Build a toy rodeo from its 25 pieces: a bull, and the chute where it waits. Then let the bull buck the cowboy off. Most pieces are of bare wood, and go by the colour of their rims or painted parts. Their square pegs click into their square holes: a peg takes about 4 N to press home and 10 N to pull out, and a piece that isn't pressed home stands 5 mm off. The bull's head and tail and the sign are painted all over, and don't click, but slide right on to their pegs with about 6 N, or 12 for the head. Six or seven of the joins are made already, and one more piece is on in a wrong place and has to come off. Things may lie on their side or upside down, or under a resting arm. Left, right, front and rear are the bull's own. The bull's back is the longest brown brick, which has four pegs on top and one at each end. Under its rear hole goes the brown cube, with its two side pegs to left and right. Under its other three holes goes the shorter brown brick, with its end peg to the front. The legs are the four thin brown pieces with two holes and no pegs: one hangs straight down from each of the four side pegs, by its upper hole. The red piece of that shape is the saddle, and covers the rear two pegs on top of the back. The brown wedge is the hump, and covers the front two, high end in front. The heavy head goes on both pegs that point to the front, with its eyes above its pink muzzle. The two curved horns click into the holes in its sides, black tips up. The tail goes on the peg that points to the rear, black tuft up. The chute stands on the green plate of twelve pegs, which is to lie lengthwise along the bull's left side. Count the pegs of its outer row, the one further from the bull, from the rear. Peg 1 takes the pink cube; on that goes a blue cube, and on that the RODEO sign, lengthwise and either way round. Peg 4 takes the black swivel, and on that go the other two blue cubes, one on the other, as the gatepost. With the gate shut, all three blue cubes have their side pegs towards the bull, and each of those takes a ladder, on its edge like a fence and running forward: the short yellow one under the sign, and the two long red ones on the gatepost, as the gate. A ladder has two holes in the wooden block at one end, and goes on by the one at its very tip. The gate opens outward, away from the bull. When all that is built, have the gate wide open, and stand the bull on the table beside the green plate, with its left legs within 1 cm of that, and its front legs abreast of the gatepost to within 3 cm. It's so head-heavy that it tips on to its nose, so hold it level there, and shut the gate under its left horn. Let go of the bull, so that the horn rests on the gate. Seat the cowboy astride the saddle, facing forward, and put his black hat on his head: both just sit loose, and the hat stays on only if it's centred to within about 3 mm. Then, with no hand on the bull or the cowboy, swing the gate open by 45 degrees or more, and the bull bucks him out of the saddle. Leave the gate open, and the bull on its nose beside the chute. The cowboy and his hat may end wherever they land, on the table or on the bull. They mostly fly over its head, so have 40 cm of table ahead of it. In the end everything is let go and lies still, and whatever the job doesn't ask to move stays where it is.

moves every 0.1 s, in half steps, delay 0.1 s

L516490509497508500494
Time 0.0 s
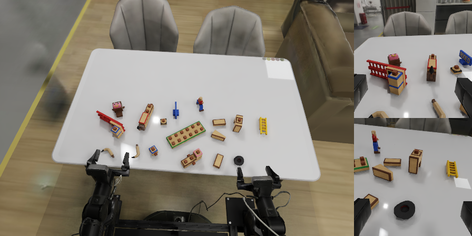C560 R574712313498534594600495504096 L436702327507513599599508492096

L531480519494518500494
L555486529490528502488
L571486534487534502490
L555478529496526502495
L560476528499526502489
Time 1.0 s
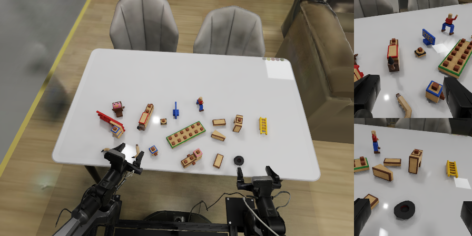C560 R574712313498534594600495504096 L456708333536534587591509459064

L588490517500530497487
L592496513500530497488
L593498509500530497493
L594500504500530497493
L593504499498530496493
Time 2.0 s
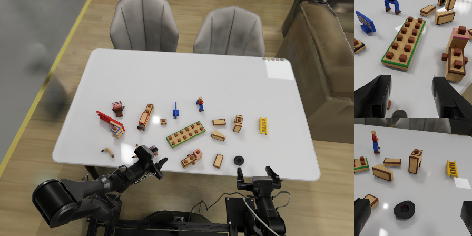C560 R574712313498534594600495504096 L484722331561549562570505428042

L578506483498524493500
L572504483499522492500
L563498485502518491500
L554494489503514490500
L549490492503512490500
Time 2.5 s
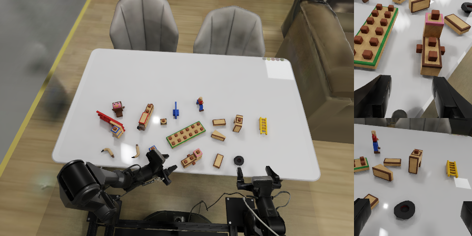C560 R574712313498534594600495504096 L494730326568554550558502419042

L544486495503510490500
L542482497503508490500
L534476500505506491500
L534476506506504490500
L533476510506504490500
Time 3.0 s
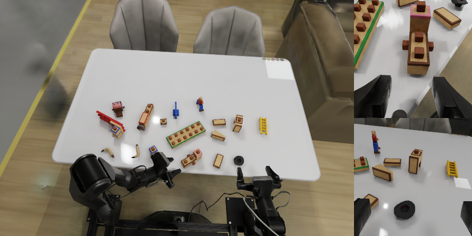C560 R574712313498534594600495504096 L499733323570555545554500416042

L535478512506504490500
L535476514506502490500
L534476513506502490500
L531470510508502488500
L526468509508502488500
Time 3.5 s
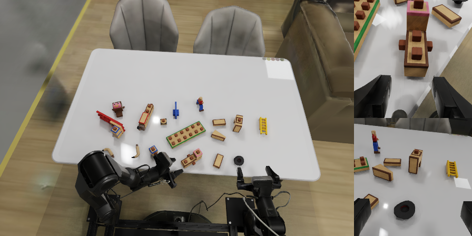C560 R574712313498534594600495504096 L501736324570556544553500415042

L523466510508502488500
L522466511506500490500
L522464511506500490500
L522464511506500490500
L516470509505500491500
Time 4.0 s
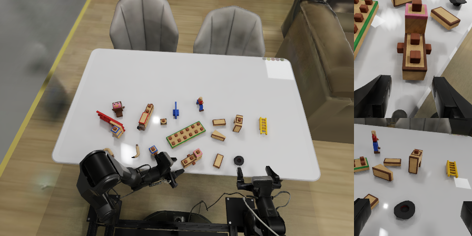C560 R574712313498534594600495504096 L503735324572554544553500415042

L509480505504500495500
L503490503
L502496501
hold
hold
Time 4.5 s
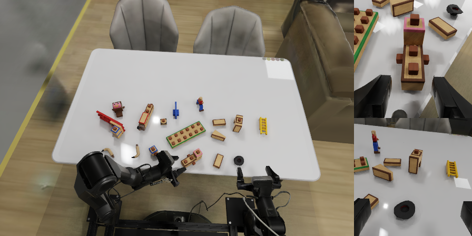C560 R574712313498534594600495504096 L504732325573551545552500415042

L518502507503500497500
L529506512502498494500
L531508513502498494500
L525512514
L522514514
L521514513
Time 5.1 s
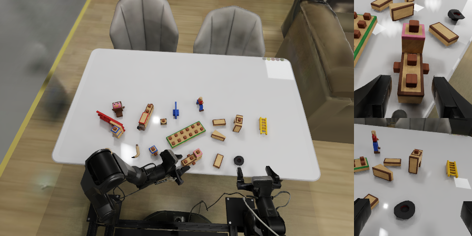C560 R574712313498534594600495504096 L509733327574549546554499416042

L513508509
L512508508
L512508508
L516508509
L516508509
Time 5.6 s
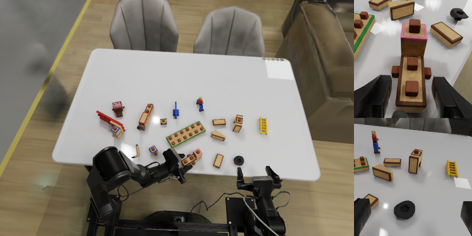C560 R574712313498534594600495504096 L512735329574550546554499416042

L513506509
L509504505
L506502502
L503500503503502500460
L502498501503502500460
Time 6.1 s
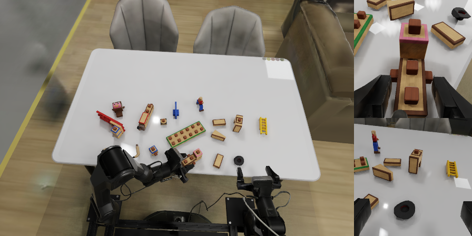C560 R574712313498534594600495504096 L513736330573550546554499416036

L502498501503502500469
L502498501501500498469
L502498501501500498469
hold
hold
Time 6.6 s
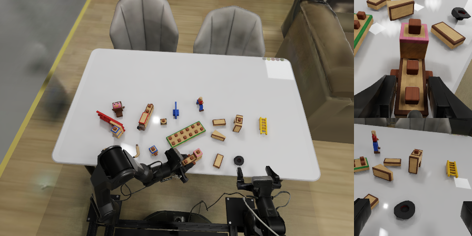C560 R574712313498534594600495504096 L513736330574550546554499416031

hold
hold
R489476509505492494494 L500480500
R480452517509482487494 L500460500
R467440527514472478492 L499442510510504506490
R457428534518468473495 L500434518519508511490
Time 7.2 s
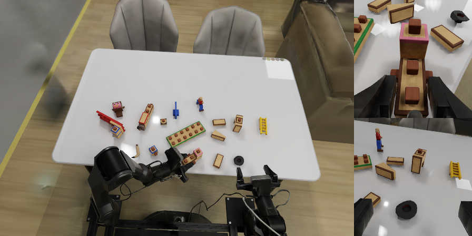C560 R573712314495535594599491509089 L514733330574549546553500415031

R454418542520466470492 L498436527530514520490
R448412545523466470494 L494440532534516524490
R444408547528466471490 L490442533537516527490
R440408548529466472493 L485442532539516528490
R434414549529466472490 L483444533538514530490
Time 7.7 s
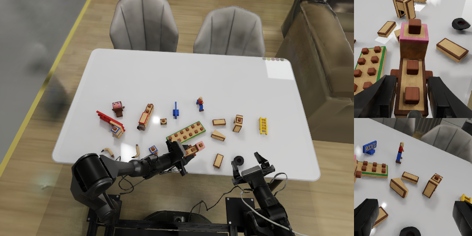C560 R562701321477529593589468532075 L513720337572549550542527413031

R431416549531466474493 L481444531538514530490
R449432535526476482500 L485460521526510522490
R446434535527478484493 L482460521526508522490
R436434537527476484493 L479456524527508523490
R446438532525480487500 L482462521523506520490
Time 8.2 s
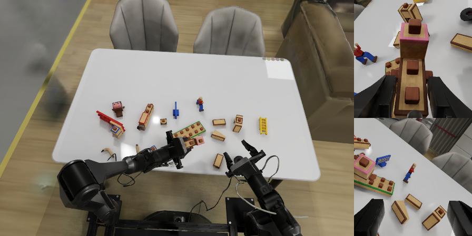C560 R553694328465524591577452542064 L511712341569550553528549418031

R439438532527480487493 L479458521523506520490
R432440534529480488493 L475456520526508522490
R440442530526484491500 L476462519523506520490
R437442530531484492500 L475458520523506522490
R430442529531484492500 L472456521524506524490
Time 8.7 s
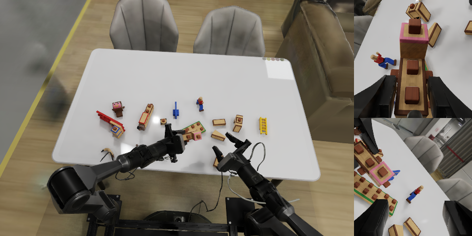C560 R540690333453520586561437548056 L507705345565549557515566426031

R435444526529484494500 L472460518521504521490
R431444525529484494500 L469458518523504522490
R425446523532482493500 L466456518523504525490
R429448518532484493500 L467460517520502523490
R427450514532484496500 L462454517522504527490
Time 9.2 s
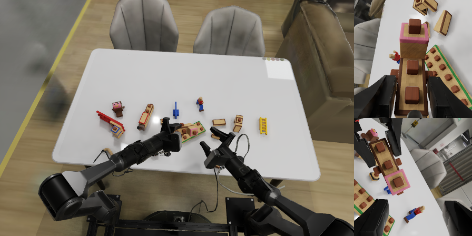C560 R527689338445517581546425547056 L502696349561549562500578438031

R423450513532484496500 L455450519526504531490
R444450510527488502500 L464462514519502524490
R454448508526492504500 L461464511516500522490
R458448506523492507500 L462466510514500520490
R458448506523492507500 L460464510516500522490
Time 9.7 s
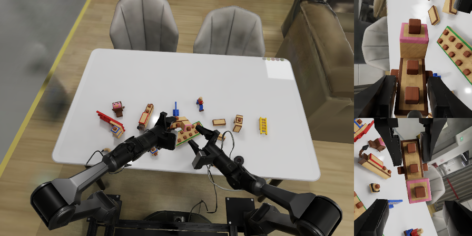C560 R515690340438514577534416543056 L495688352555549568482586452031

R472446505519496508500 L472474508508498515490
R482444506515498510500 L475480505505498512490
R486444507514500512500 L476484503504498511490
R487444510512500513500 L476482503506498511490
R488446508512500513500 L479484503503496508490
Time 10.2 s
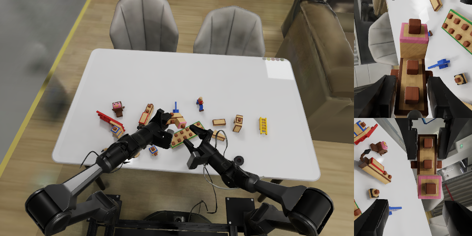C560 R510691341436513575530414540056 L491683353551549571472587460031

R489444509512500513500 L480484504503496508490
R491442508514500515500 L480486504503496508490
R491442508514498515500 L479486506503498508490
R491440508514500515500 L480488504503498508490
R492440503512498513500 L486492504502498507490
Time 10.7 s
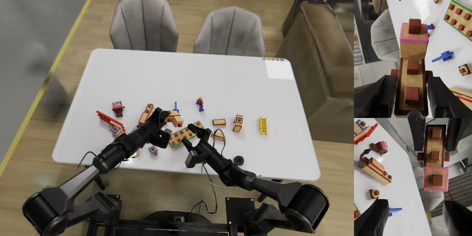C560 R508692343436513575530414540056 L487680353548548573465587465031

R493438502512498513500 L490496502
R496440502512500513500 L493500502
R494442500512500513500 L493500502
R496442499512498513500 L493500502
R497442500512500513500 L494500500
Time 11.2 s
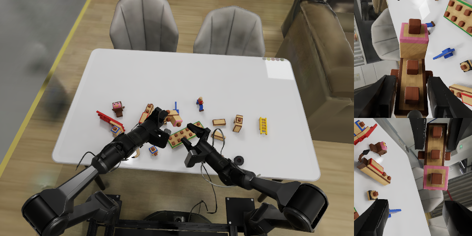C560 R508691343436512575530413540056 L487679353548549573465587465031

R499448502510500513500 L496500502
R498462499508500509500
R501480498503500505500
R501492498
hold
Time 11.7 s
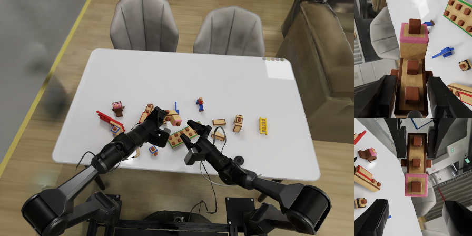C560 R507684344435505576535413535056 L486679353547549573465587464031

hold
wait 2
R482496506502498501500
R468492512502496501500
R467494514
R472502518
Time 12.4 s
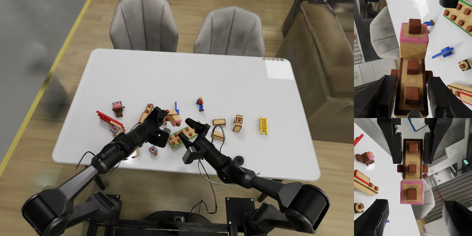C560 R505682345434503575536413535056 L486679353547549573465587464031

R477508517
R480508520
R487508512
R488508511498500499500
R488510511
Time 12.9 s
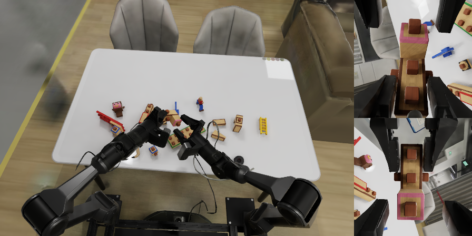C560 R501682348434502575536413535056 L486679353547549573465587464031

R488510514
R487506515
R488504514
R491504508
R495506503
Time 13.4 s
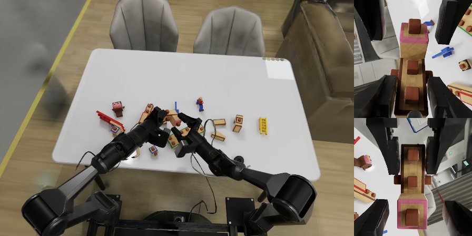C560 R498682350434503575536414535056 L486679353547549573465587464031

R497506500498498499460
R500506500498498499460
R498506499498498499460
R502504501500500500470
R502504501500500500470
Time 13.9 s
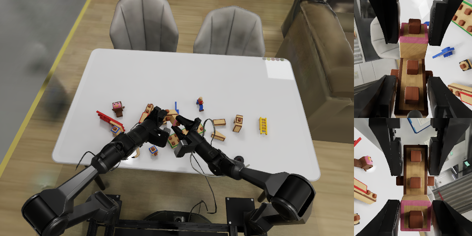C560 R498683350433503574536414536031 L486679353547549573466587464031

R502502501500500500470
hold
hold
hold
hold
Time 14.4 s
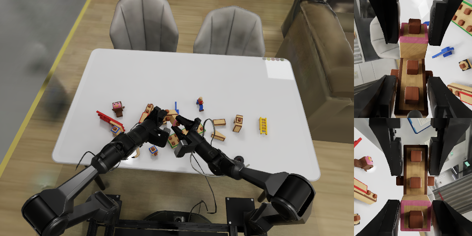C560 R498683350433503574536414536030 L486679353547549573466587464031

R500498497 L490504505500498503490
R498496493502498501490 L480506511499494504490
R496492489 L470512516499492507490
R496488483503496503490 L462516523498488509490
R496486480504496501490 L457520526497486510490
R497484479504496501490 L450524528495484512490
R500484479507490504490 L446526530495484515490
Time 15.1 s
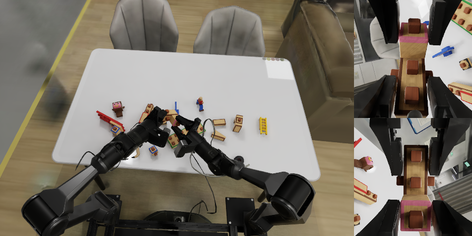C560 R497683350433503574536414536030 L486679354547549574465587464031

R503484479510486503490 L443528533495484515490
R503482484502490504490 L466524518495490512490
R502480491493496502490 L489516504496498505490
R498484493490506502490 L497514500
R495488496492514501490 L497512500
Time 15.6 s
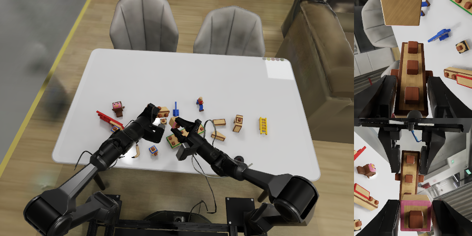C560 R497681347428502570534414537030 L478681358538552577462584462031

R497492497500514503490 L498512499
R500494497509512505490 L498512499
R500494497515502505490 L498512499
R501498496516494503490 L498510499
R503500497507488498490 L498506499
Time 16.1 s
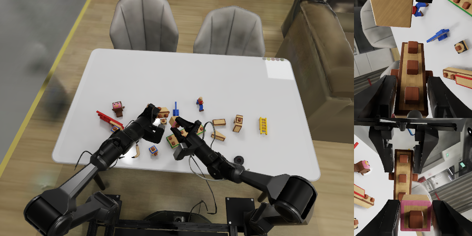C560 R497681347433499574538414533030 L478682358538553576462584461031

R504498498500484494490
R501496498492490491490
R498494499488498490490
R497494500493506496490 L510494498501502498490
R500498503497510503490 L518490494502504494490
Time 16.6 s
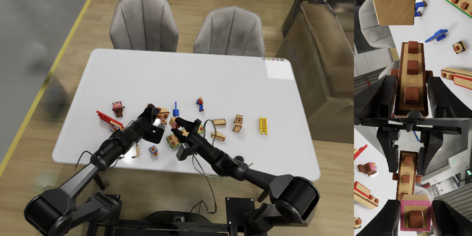C560 R497682347429503570532413537030 L478682358538553576462583460031

R502500501500508506490 L518488494502504494490
R504502501502506504490 L521486494504506493490
R504504498 L524484494505508491490
R504506498500504500490 L526482494503508490490
R503506497 L526482494505510491490
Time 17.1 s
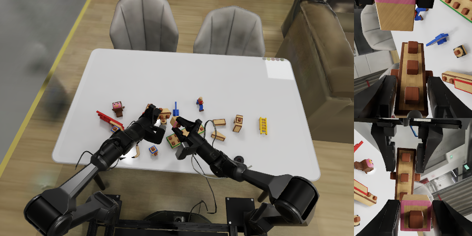C560 R498682348432502573535413535030 L480682357540553575463584461031

R504506498497502500490 L526482494505508491490
R503506497 L525480495505508491490
R501504498 L518482497504506493490
R500504497 L514484499504504495490
L511484502504502495490
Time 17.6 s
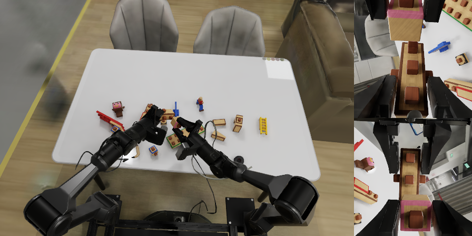C560 R499683348432503573535414536030 L483681356545552573464585462031

R498502496 L509484502504502495490
L509484502505502497490
L509484502505502497490
L509484502505502497490
L506486502
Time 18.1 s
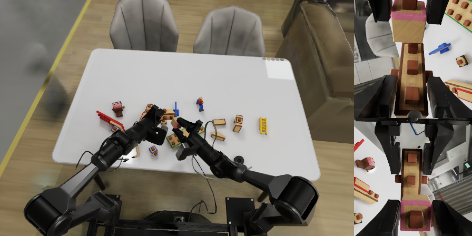C560 R499683348432503573535414536030 L484681356546551573465586462031

L503492500
hold
hold
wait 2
R505498491 L486504501497496495490
R508498481 L473506501495492490490
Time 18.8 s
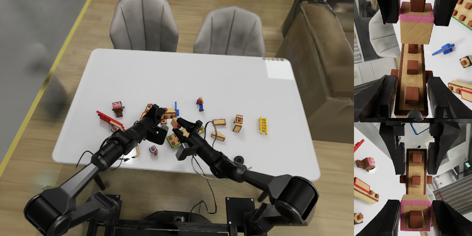C560 R499683347432503574535414536030 L485680356547550573465586464031

R509498484 L456510486490486481490
R505494491 L444514470484480473490
R503492497 L440518456481476467490
R501492498 L440522451479474463490
R501494498 L441530446477472462490
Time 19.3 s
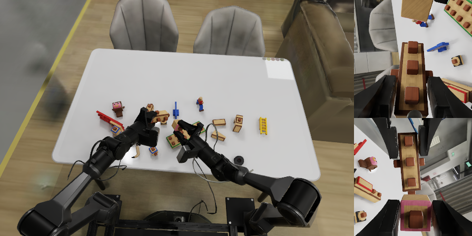C560 R500684345432504574535414537030 L476681352546547575482588456031

R500494500 L445538445476472461490
R500496500 L444544455476470461490
L444548467476466464490
L439548488478462468490
L436548501481460470490
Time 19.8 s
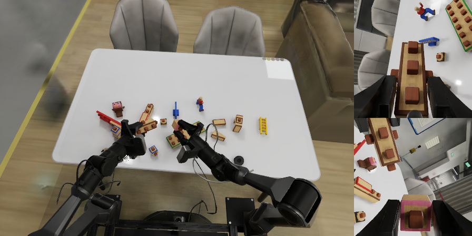C560 R500683345432503574535414536030 L463686343540545580517582445031

L429544515485456474490
L425540523488454477490
L421538527491452477490
L416538530491452479490
L441534523492468488490
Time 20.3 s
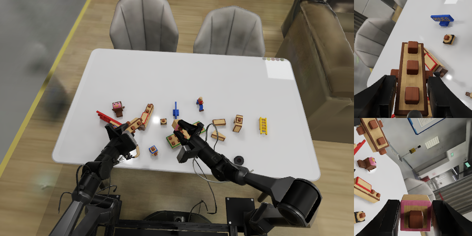C560 R500683345432503574535414536030 L450691346523543587543576451031

L441532523494468489490
L432536526494466489490
L441534523494468489490
L435534523495468488490
L427536527496466486490
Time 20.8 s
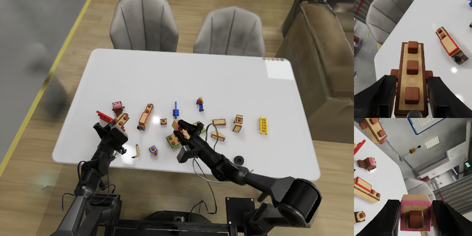C560 R500683345432503574535414536030 L438694351506542591557573462031

L432534524496468486490
L428536525497470485490
L423538526499470486490
L423538526499472486490
L423544526500476482490
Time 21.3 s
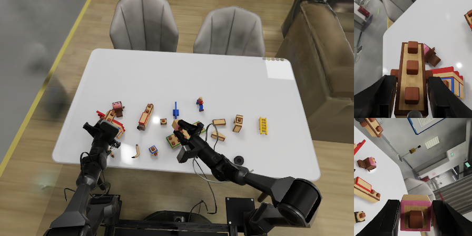C560 R500683345432503574535414536030 L423698357488542590570568478031

L425548525501480477490
L428548525502480476490
L434556522502482470490
L435562518502484464490
L448550511500486469490
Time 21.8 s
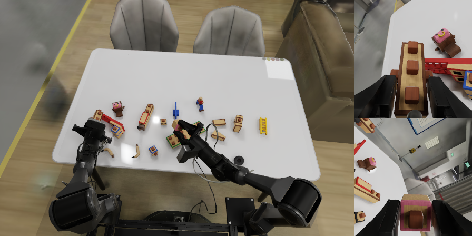C560 R500683345432503574535414536030 L407709362481544588584554491031

L459550504500490466490
L460556500500490460490
L463564494501490453490
L469564490501490450490
L478562486499492452490
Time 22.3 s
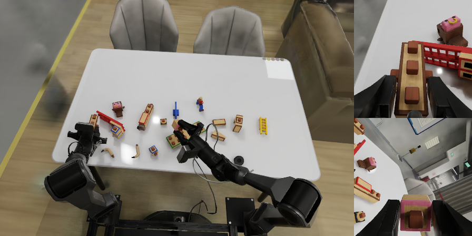C560 R500683345432503574535414536030 L401720363487548587595532496031

L485556484498492453490
L488538487499494467490
L492532488500494476490
L491530489500494482490
L491530489500494484490
